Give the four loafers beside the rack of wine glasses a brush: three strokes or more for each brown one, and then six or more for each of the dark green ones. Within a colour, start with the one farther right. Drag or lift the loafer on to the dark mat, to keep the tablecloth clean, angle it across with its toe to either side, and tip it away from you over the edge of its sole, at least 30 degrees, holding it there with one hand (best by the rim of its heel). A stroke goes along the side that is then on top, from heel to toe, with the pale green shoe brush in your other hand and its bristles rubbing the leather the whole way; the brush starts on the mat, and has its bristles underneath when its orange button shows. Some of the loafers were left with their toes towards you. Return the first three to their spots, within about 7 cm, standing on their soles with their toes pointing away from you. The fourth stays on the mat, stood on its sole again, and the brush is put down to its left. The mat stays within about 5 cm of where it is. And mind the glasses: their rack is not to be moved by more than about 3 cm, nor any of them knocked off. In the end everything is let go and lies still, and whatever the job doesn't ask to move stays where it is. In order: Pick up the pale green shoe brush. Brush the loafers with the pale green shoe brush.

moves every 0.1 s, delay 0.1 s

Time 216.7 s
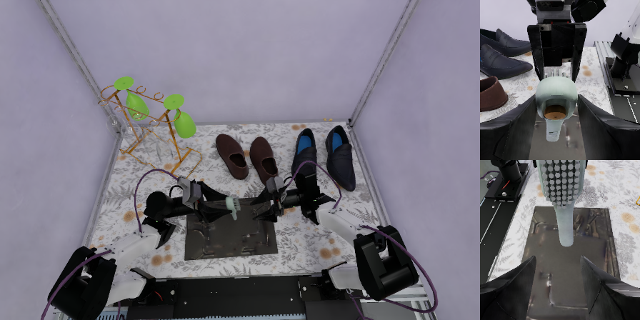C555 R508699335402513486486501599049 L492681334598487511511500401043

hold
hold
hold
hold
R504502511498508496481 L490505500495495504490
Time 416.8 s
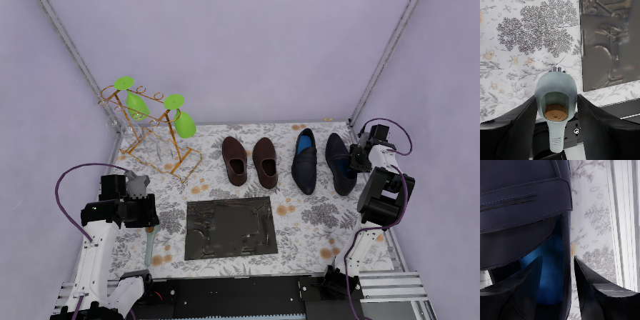C555 R616726393506589545597505477035 L425706330521588543598479494042

R499448487
R497477485
R496496485495499501500
R498498488495499501500
R499497491497499500500
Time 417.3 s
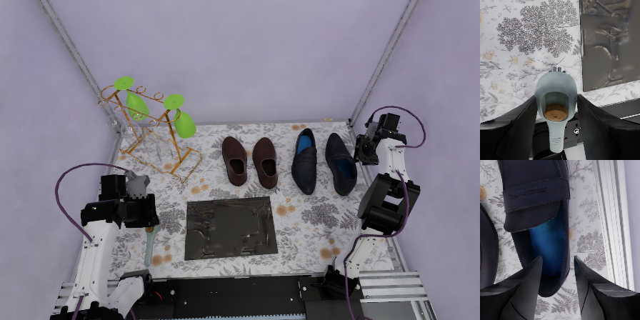C555 R616712392507588547597505477035 L425706330521588543598479494042

R500496493
R501495497
R501494499
R501494501
R501493501
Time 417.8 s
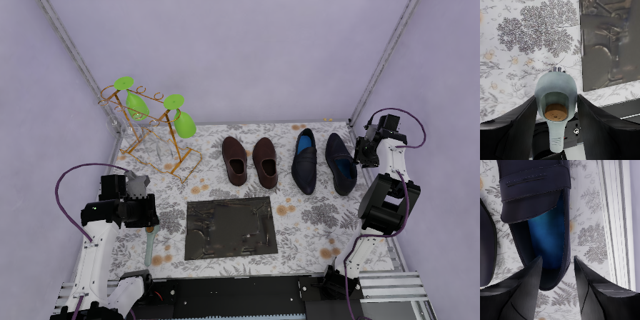C555 R615712390505589544597505478035 L425706330521588543598479494042

R502493502
R502494502
R501496502
hold
hold
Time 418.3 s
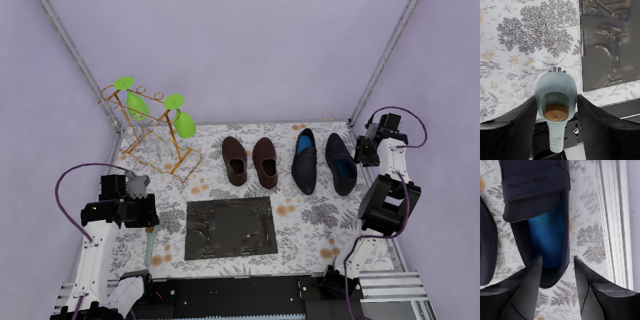C555 R616711390506589546597505478035 L425706330521588543598479494042

hold
hold
R486499500500499500540
R471497498500497500540
R462497496499497500540
R450498495499495501517
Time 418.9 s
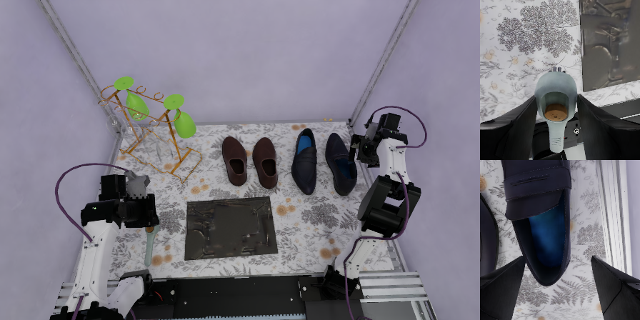C555 R612709389506588546598503480078 L425706330521588543598479494042

R447501496499495502513
R451506493498497502500
R453510492498498502500
R453512492498498501500
R455513492499498501500
